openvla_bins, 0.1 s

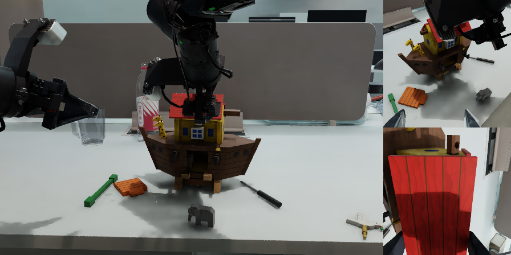R 30 -43 637, 12 50 86, 11 -86 49, 53. L -161 -29 494, 65 13 75, 72 20 -66, 51. Camera 306, 0 -96 -26

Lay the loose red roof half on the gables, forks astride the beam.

128 128 128 128 128 128 36 128 128 128 128 128 128 145
